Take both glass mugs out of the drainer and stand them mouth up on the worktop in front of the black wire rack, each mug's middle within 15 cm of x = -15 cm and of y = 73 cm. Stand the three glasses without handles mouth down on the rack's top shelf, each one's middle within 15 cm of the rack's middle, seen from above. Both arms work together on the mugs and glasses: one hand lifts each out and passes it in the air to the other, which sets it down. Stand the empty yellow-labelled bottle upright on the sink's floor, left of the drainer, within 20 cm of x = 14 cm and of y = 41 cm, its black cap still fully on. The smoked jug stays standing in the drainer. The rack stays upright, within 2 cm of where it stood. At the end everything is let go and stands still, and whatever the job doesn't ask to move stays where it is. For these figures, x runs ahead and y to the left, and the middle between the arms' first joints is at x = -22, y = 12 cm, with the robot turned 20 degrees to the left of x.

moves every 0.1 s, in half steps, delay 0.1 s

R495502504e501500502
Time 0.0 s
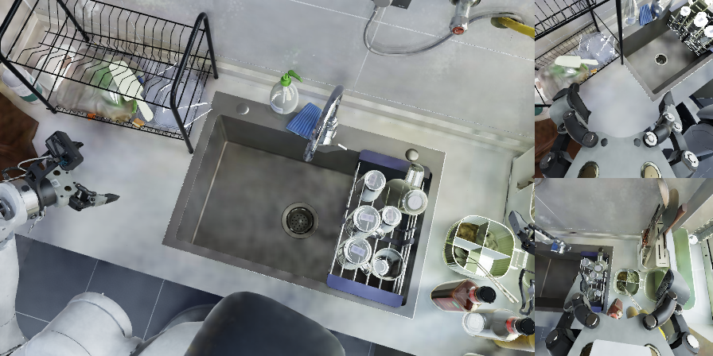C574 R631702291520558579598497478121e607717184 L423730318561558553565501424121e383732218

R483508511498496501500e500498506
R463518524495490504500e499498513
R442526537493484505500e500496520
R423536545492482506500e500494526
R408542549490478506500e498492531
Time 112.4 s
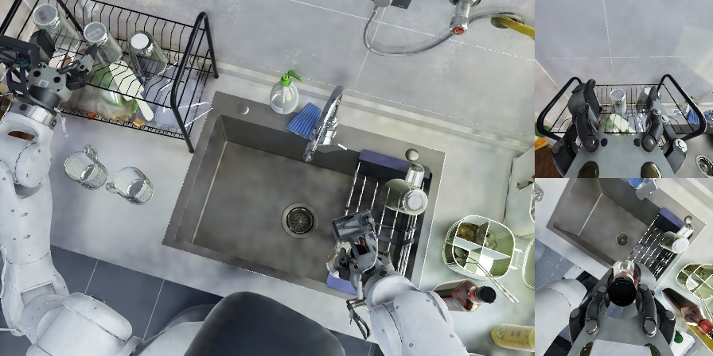C574 R545729280481582554594500533032e565623187 L415690373527501596596498473081e389739251

R436514544500478500490
R458510529500486500490
R459514526502488499490
R447518535502484499490
R436522540500480500490
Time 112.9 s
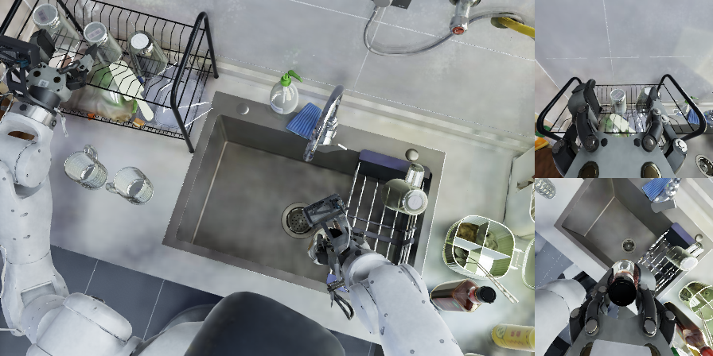C574 R534732288475582552590500544032e564625197 L415690373527501596596498473081e389739251

R457514527500486500490
R462524523500490500490
R454536526500492500490
R444546528500490500490
R462532518500492500490
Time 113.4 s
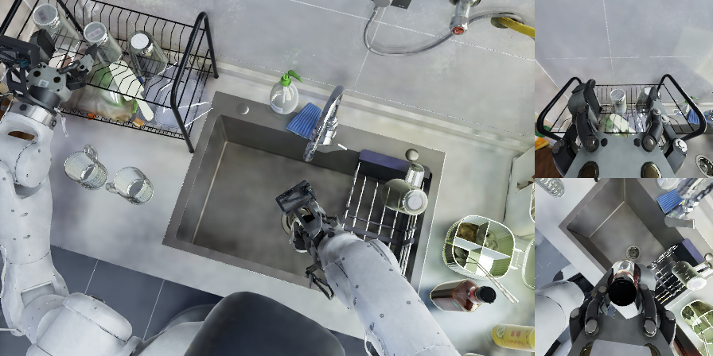C574 R521739296469582549584500554032e559629211 L415690373527501596596498473081e389739251

R469538513
R466550517
R454562515
R469542509
R469542509
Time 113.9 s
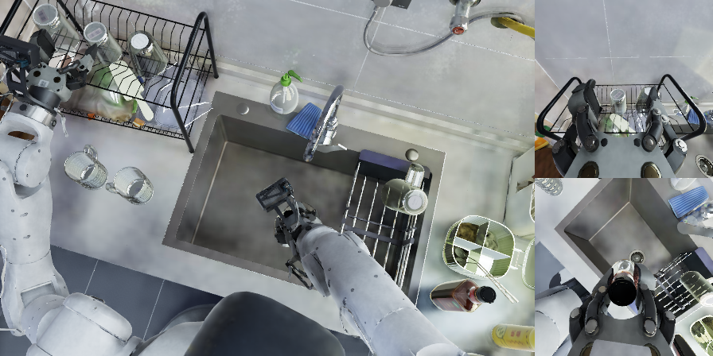C574 R514750299469582548584499555032e556635222 L415690373527501596596498473081e389739251

R466552517
R458564513e496552554
R470544506e510540535
R474544505
R476556510
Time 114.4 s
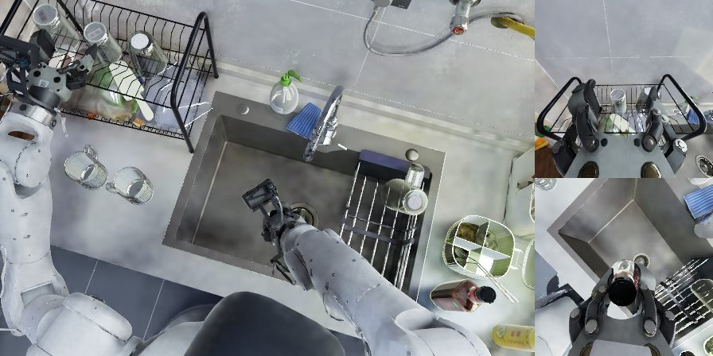C574 R507761302469582548584499555032e554645232 L415690373527501596596498473081e389739251

R473572509
R482550503e517550530
R489548500e528552525
R493550503
R494552500
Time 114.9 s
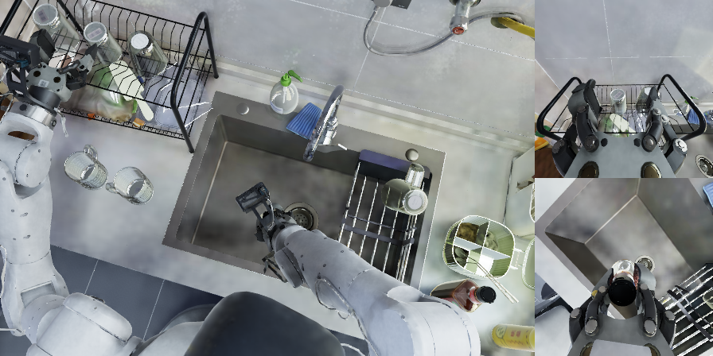C574 R503776303468582548583500555032e556657240 L415690373527501596596498473081e389739251

R497546499
R496536500e521542513
R498528501e525538509
R496520502
R496516502
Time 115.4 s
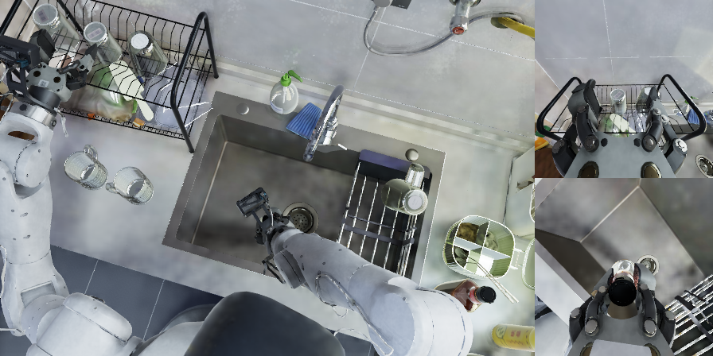C574 R503785303469582548583500555032e559666243 L415690373527501596596498473081e389739251

R499514503
R499514503e519524503
R498514501e520526502
R496512502
R496506502
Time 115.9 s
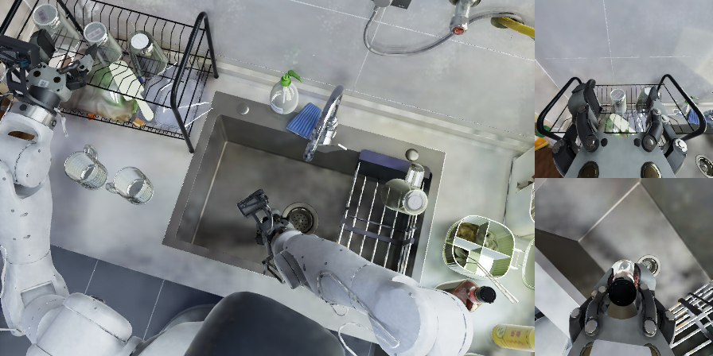C574 R503789303469582548583500555032e561671244 L415690373527501596596498473081e389739251

hold
hold
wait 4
R501506502
R500512500
R499510498
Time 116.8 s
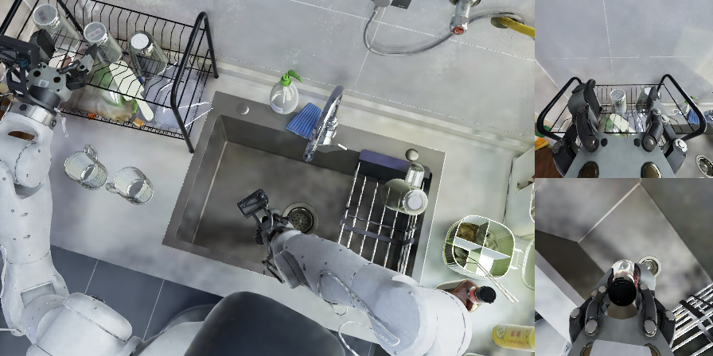C574 R503790304468581549583499555032e561672244 L415690373527501596596498473081e389739251

R499512498
R500514500e515522500
R499512498e517522499
R499510498
R501512497
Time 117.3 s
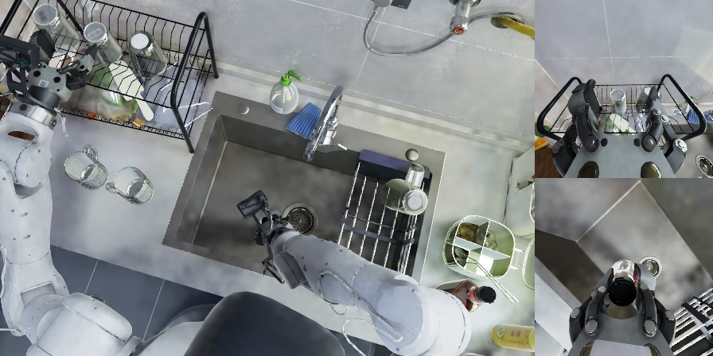C574 R503792304468581549583499556032e562676245 L415690373527501596596498473081e389739251

R500500500
R500500500500500500490
hold
hold
hold
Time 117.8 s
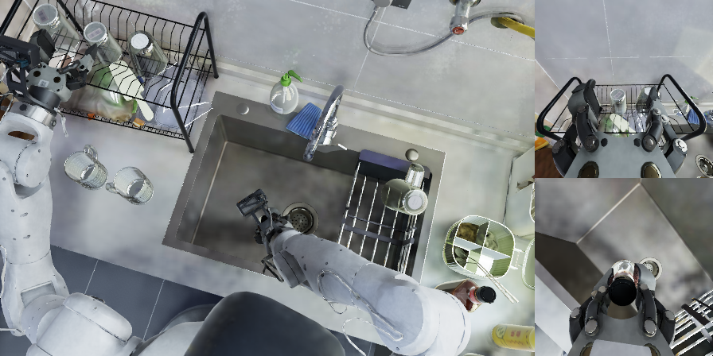C574 R502792305468581549583499556032e563676245 L415690373527501596596498473081e389739251

R501502497500500500525
R501502497500500500525
R502502499500500500522
R502502499500500500506
hold
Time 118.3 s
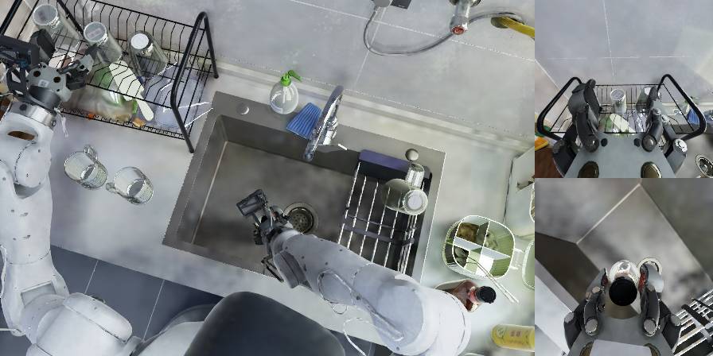C574 R502792305468581550583499556056e563675244 L415690373527501596596498473081e389739251

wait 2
R507476491
R512452482
R518418475
R522402469
R523396471
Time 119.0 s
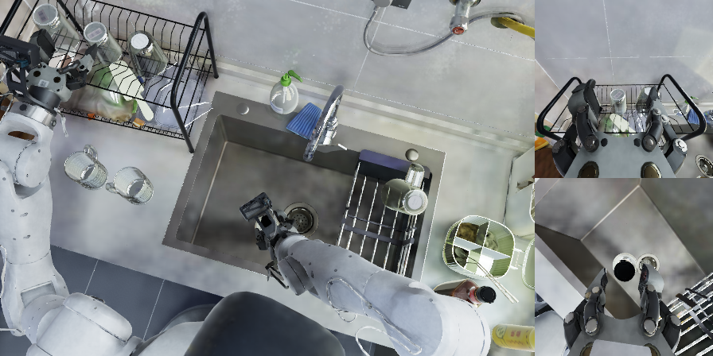C574 R505782300468581549583499556057e567667241 L415690373527501596596498473081e389739251

R523400473
R514438486
R503474497
R497496499
hold
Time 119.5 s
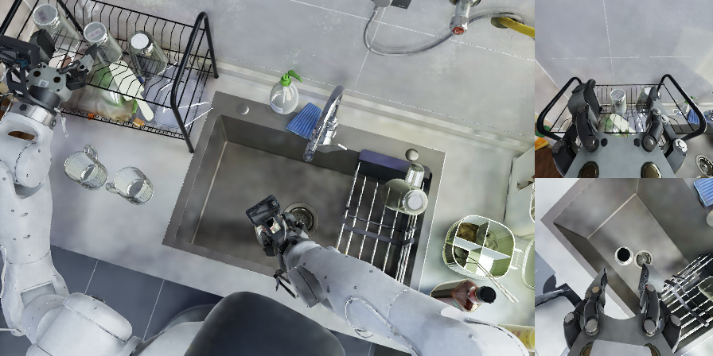C574 R509767295468580550583499556057e572655232 L415690373527501596596498473081e389739251

hold
hold
hold
hold
hold
